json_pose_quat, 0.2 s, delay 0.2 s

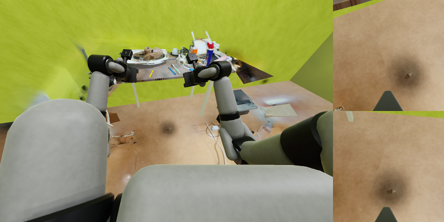R 604 -46 146, 75 27 -60, 34 -94 0, 0. L 614 236 159, 77 -17 -61, -21 -98 1, 0. Base. Camera 63 59 469, 69 1 -72, 1 -100 0
{"right": {"position": [0.604, -0.046, 0.146], "rotation": [0.077, -0.883, -0.152, -0.438], "gripper": 0.000}, "left": {"position": [0.614, 0.236, 0.159], "rotation": [0.050, 0.894, -0.092, 0.436], "gripper": 0.000}, "base": [0.000, 0.000, 0.000]}

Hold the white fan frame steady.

{"right": {"position": [0.605, -0.046, 0.150], "rotation": [0.078, -0.883, -0.152, -0.437]}, "left": {"position": [0.613, 0.238, 0.167], "rotation": [0.047, 0.893, -0.092, 0.437]}}
